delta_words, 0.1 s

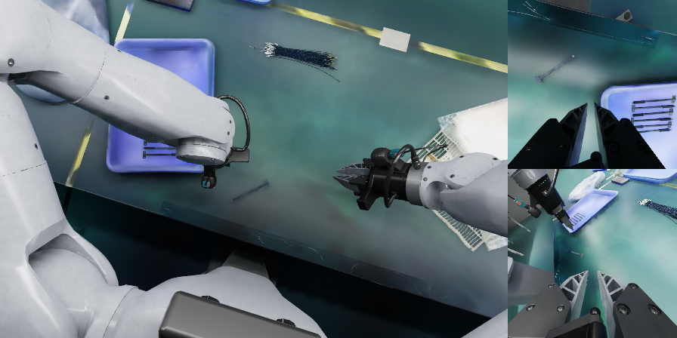R 176 732 101, -68 70 20, 58 35 73, 14. L -79 797 146, 1 100 -1, -100 1 8, 11. Camera 855, 0 99 15, 100 0 0

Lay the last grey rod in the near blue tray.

R close 1 L right 32 up 1 near 32 cw 25 open 1
